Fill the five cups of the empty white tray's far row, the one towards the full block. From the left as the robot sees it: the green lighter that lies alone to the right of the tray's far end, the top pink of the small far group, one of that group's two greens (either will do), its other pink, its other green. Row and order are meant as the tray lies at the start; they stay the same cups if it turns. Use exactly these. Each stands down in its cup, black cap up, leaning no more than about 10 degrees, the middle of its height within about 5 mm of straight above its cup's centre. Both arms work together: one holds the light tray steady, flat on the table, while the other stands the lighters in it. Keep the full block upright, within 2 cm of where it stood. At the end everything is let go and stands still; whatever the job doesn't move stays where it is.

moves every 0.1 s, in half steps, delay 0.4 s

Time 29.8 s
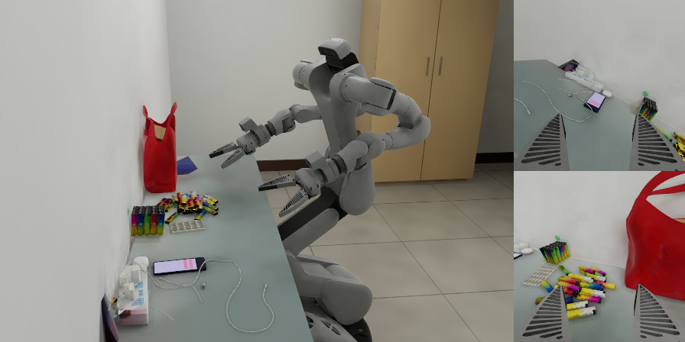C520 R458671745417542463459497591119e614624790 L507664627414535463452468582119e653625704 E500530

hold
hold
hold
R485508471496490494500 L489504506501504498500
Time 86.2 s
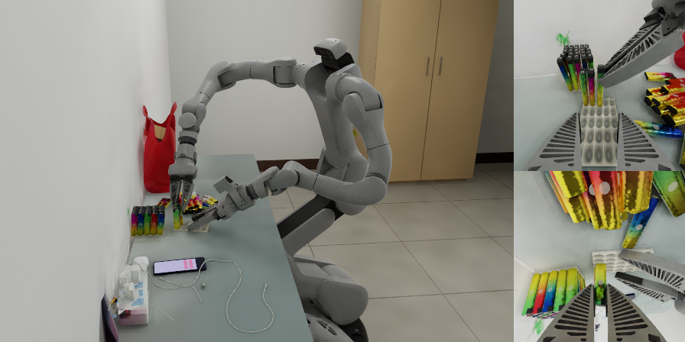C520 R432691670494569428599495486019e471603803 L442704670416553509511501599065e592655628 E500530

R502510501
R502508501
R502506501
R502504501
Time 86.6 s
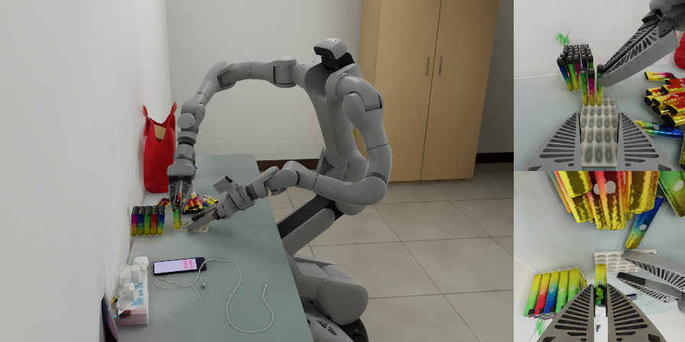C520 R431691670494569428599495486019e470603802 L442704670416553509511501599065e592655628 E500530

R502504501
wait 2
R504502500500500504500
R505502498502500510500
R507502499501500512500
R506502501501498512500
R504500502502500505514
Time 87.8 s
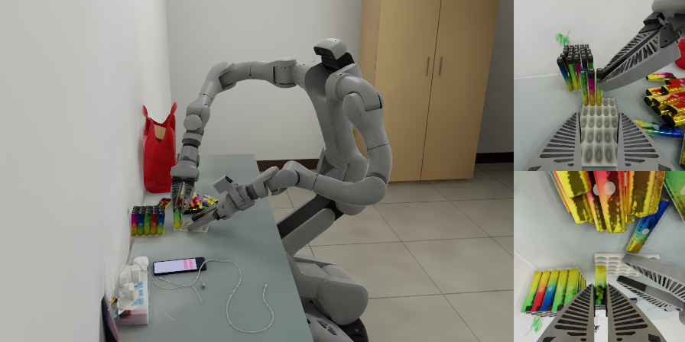C520 R432693670489569429599503487021e471603803 L442704670416553509511501599065e592655628 E500530

R501474522
R492454551519518482510
R482438576538534465510
R457408584554542464519
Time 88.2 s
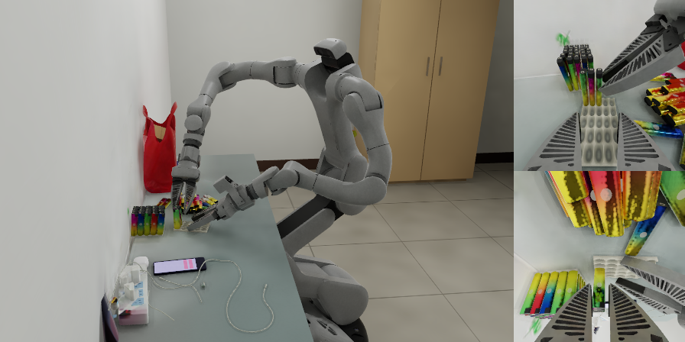C520 R433693671489570429599503487028e471602804 L442704670416553509511501599065e592655628 E500530

R437404592565548464515
R429420577563552474521e450414338
R423442561556556484515e472430333
R427484552544564496521
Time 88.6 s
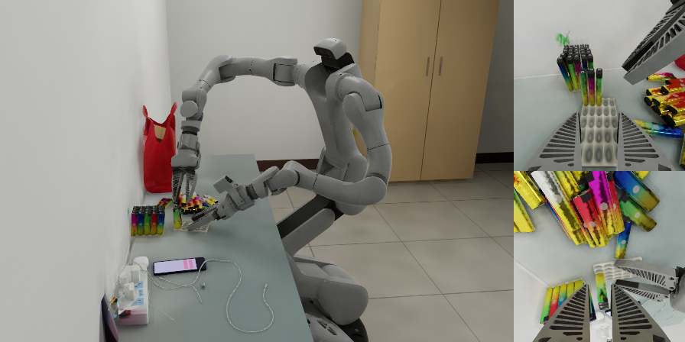C520 R432686683493583445595489470039e468594800 L442704670416553509511501599065e592655628 E500530

R421498538533570511515
R422526539520582518521
R429546544509588524515
R456574557498590523509
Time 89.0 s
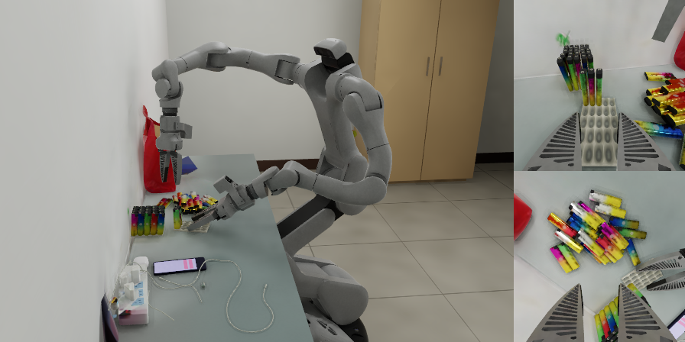C520 R421676700497599484573491432065e460579775 L442704670416553509511501599065e592655628 E500530

R477592569491594524500
R496592560487578518500e506536573
R510590549487562514500e507544561
R513558533493534506500
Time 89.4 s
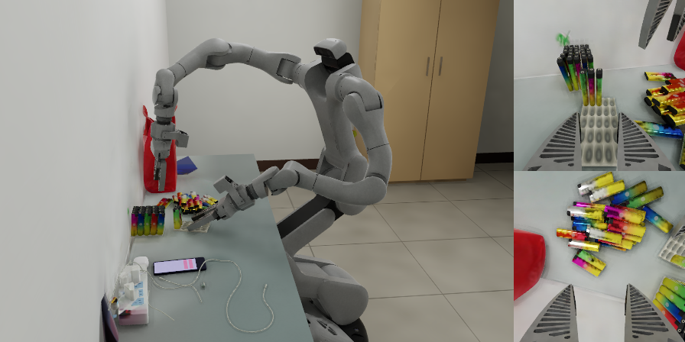C520 R407684708483598502527506404088e461576772 L442704670416553509511501599065e592655628 E500530

R506520511497510501500
hold
hold
hold
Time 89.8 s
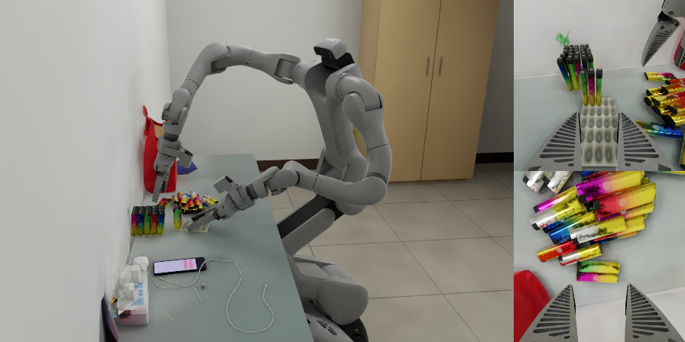C520 R406699717473596505482500402089e462581783 L442704670416553509511501599065e592655628 E500530

hold
R497508496
R495518497499498502500
R496524498
R499526502
R499520502
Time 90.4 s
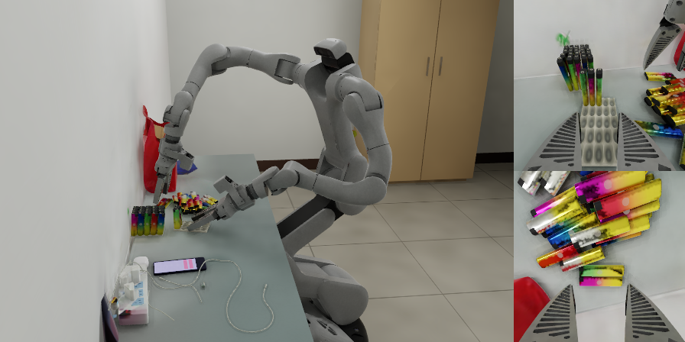C520 R406701718473596505480499402089e462582785 L442704670416553509511501599065e592655628 E500530

R497512501
R497508501
R497506501
R497504501500500500483
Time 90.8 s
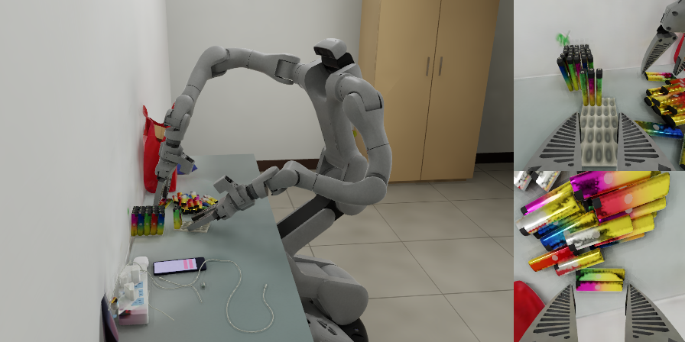C520 R406704718472596504481499402089e462584784 L442704670416553509511501599065e592655628 E500530

R497502501500500500483
R498502499500500500491
R499498502500500500494
R499498502500500500494
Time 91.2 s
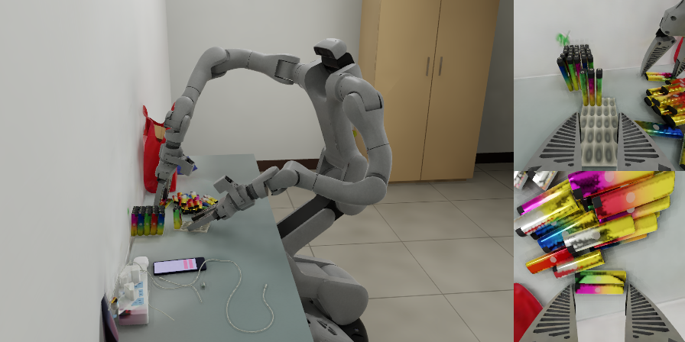C520 R406706718472596504481499402086e461585784 L442704670416553509511501599065e592655628 E500530

R499498502500500500494
R497498501500500500504
hold
R497484501
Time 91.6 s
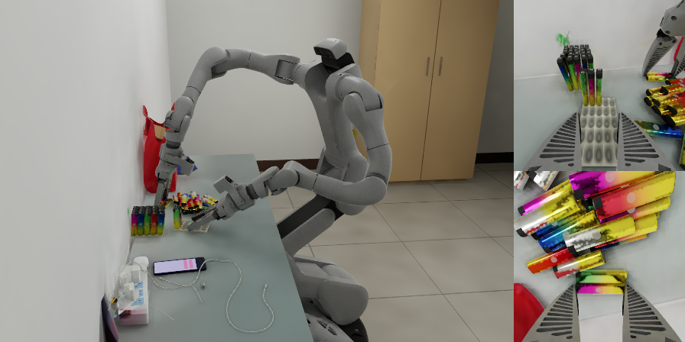C520 R406706718473596504481499402079e462584784 L442704670416553509511501599065e592655628 E500530

R497470501
R502474481501504498500
R503484460501510498500
R502492428500518500500
R505502414500522500500
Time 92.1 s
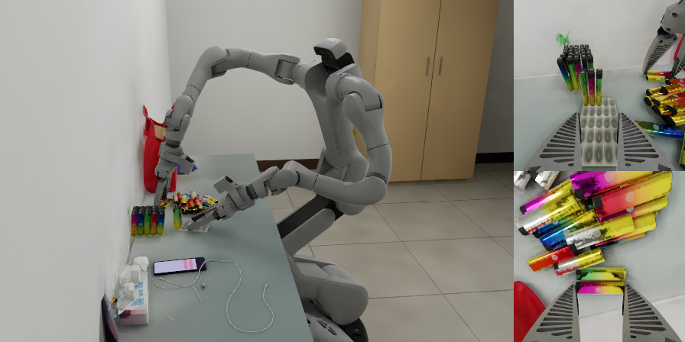C520 R405704718472596504481498402079e462584784 L442704670416553509511501599065e592655628 E500530

R508504407500522500500
R510506408501522498500
R509508423501518498500
R509512438501514498500
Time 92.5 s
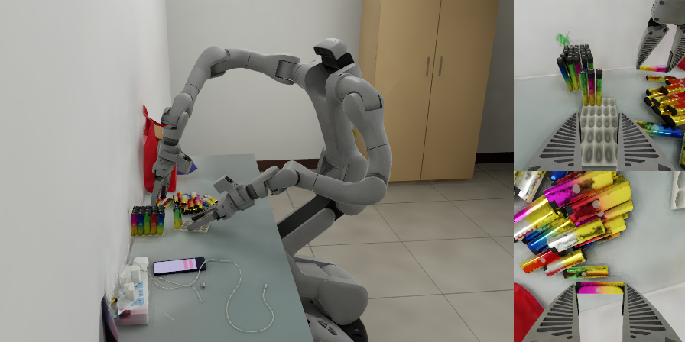C520 R405700709473596507472499404079e460584776 L442704670416553509511501599065e592655628 E500530

R507520466501508498500
R508526484
R507522494e501498489
R504514495e500492491
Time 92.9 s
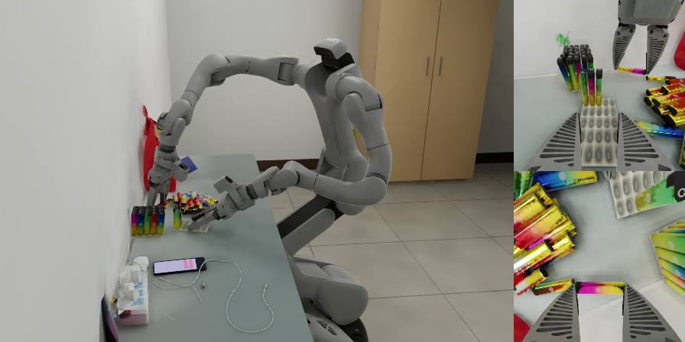C520 R405701694474596510459499409079e460590760 L442704670416553509511501599065e592655628 E500530

R499502493498500499514
R501500494498500499509
R504500497500500500505
R504500497
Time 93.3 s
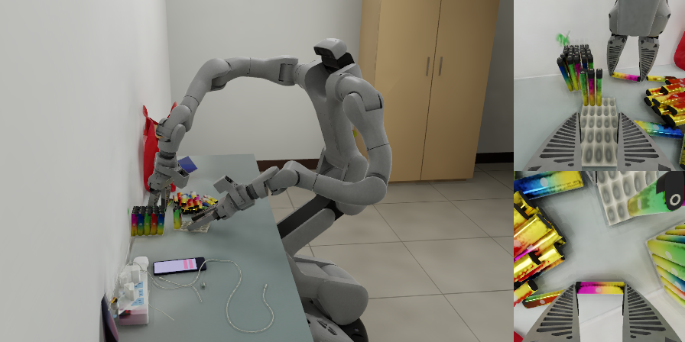C520 R406705691475596512456499410079e461592755 L442704670416553509511501599065e592655628 E500530

hold
hold
R500496500
R500492500
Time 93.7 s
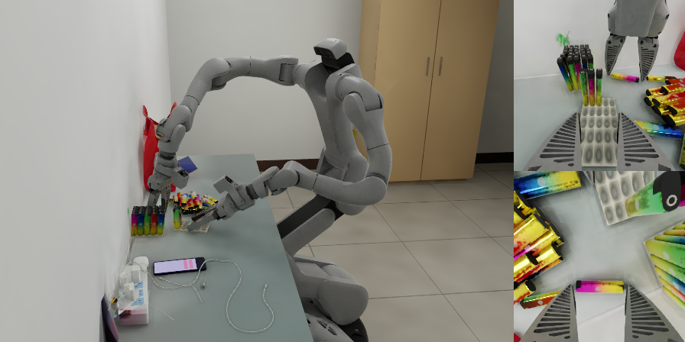C520 R406705691474596511457499410088e461592754 L442704670416553509511501599065e592655628 E500530

R502484501
R504476502
R503478504490524498489
R503484504478548494489e494486522
R501488507477566492483e495500515
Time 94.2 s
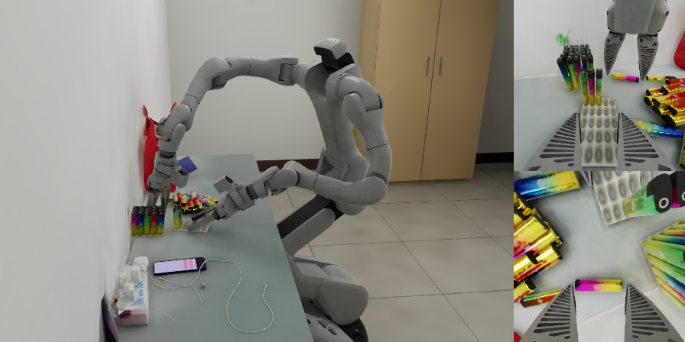C520 R406704690474596511457499410088e461591754 L442704670416553509511501599065e592655628 E500530

R499488513482574487489
R505494513475580488482
R508502517467582491488
R508504521453580496481
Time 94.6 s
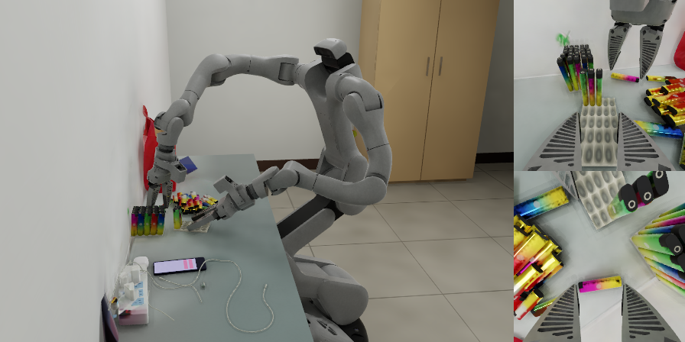C520 R407700691479598507438493422073e461589758 L442704670416553509511501599065e592655628 E500530

R505508527443580500488
R508516539431574497489
R508524544453548496500e552584643
R508528545446550497500e586582652
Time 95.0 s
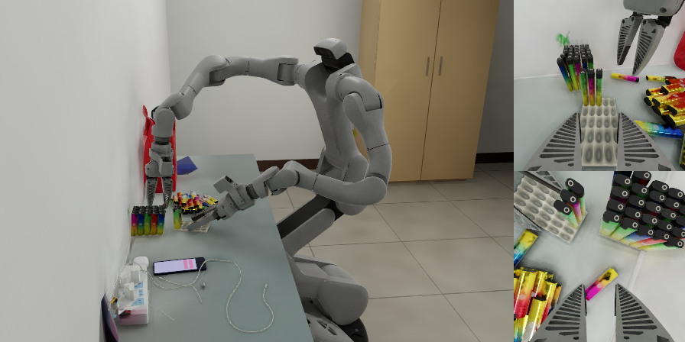C520 R408697690487599493406485469047e461593766 L442704670416553509511501599065e592655628 E500530

R513522519434548491500
R513534535434546485500
R503530521462526491500
R500528513487510499500
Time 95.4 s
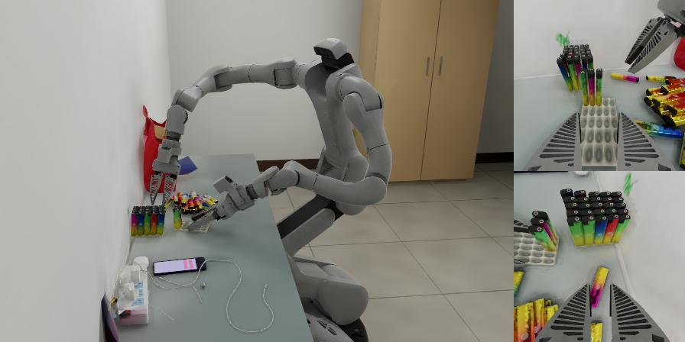C520 R407695692476588460403482518033e468606795 L442704670416553509511501599065e592655628 E500530

R499522502
R496522503
R500518500
R501512498
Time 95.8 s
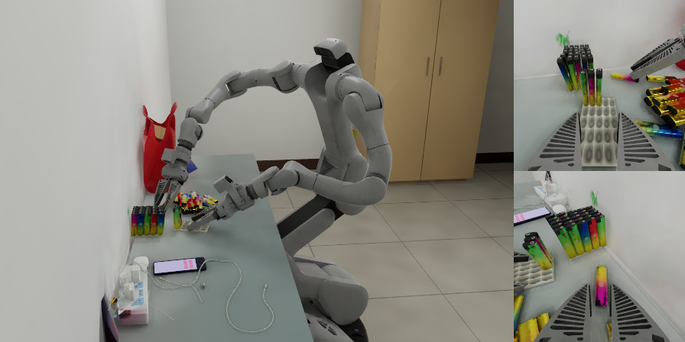C520 R409700695469572438410499544033e483614815 L442704670416553509511501599065e592655628 E500530

R501506498
R500506500
R500504500500498500492
R500504500500498500492
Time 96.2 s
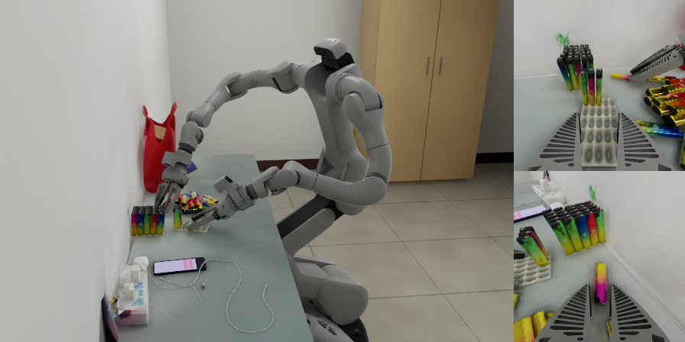C520 R409703696468572438411499545033e484616815 L442704670416553509511501599065e592655628 E500530

R501502498500498500484
R501502498500500500488
R501502498500500500494
R501502498500500500494
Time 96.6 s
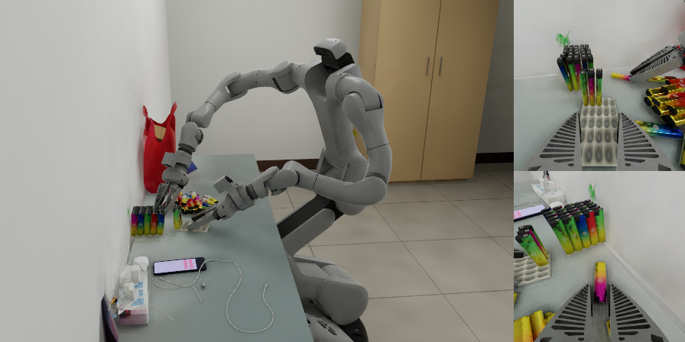C520 R409704696468572438410499545027e483616815 L442704670416553509511501599065e592655628 E500530

R501502498500500500494
R500502500500500500504
hold
R500488500
R500476500
R498466499509496509500
R496460498517492521500
R502452490536466546500
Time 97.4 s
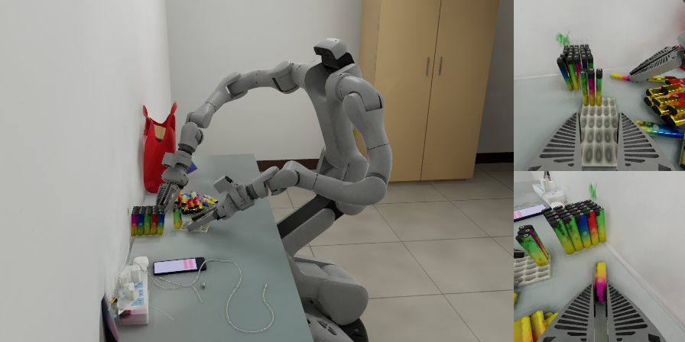C520 R409704696469571437410499544019e483616815 L442704670416553509511501599065e592655628 E500530

R509450486552442564500
R519454478558430565500
R525456474560430561500
R526454472557426557500e470480469
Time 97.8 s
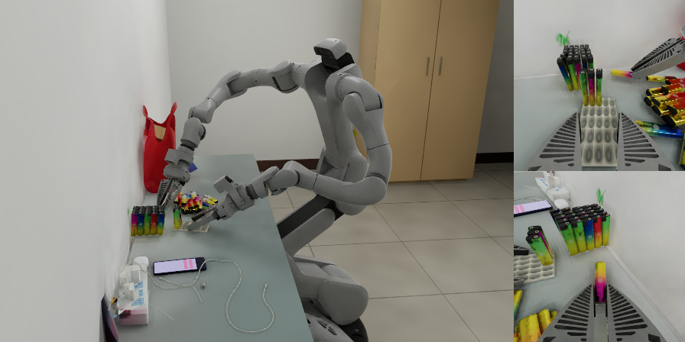C520 R410699695464574443408485537019e482614814 L442704670416553509511501599065e592655628 E500530

R528452469554422554500e475470477
R533464476557412553500
R537460469559402554500
R533456467552394553500
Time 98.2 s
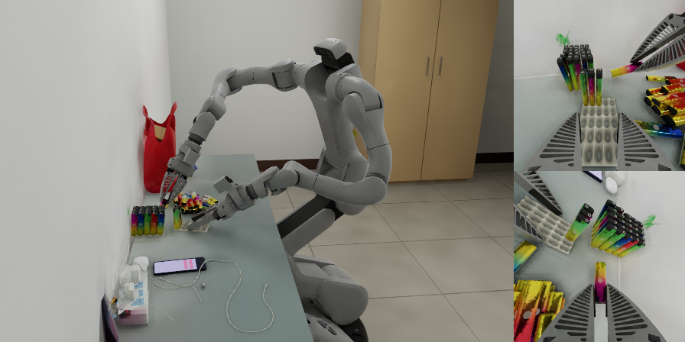C520 R414691692455577454421442479019e477610809 L442704670416553509511501599065e592655628 E500530

R530460470546396548500
R524474478537398544500e503474512
R522482481528400539500e503484508
R525498485521394541500
